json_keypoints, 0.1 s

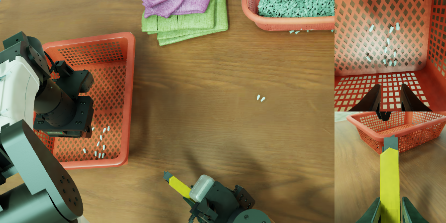R 172 190 79, 46 85 -26, 88 -48 0, 20. L 277 419 93, -3 -1 -100, 1 -100 1, 19. Camera -1 -2 852, 38 30 -88, 14 -95 -27
{"right": {"points": [116.9, 88.4, 109.6, 154.9, 199.7, 78.6, 189.7, 180.8, 78.7]}, "left": {"points": [281.0, 420.7, 213.2, 277.7, 399.4, 93.5, 277.3, 438.5, 92.9]}}

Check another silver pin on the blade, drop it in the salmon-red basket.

{"right": {"points": [116.7, 88.3, 109.6, 163.3, 194.8, 78.5, 180.9, 185.3, 78.6]}, "left": {"points": [300.0, 372.8, 272.9, 298.9, 356.1, 152.4, 311.9, 393.8, 153.6]}}
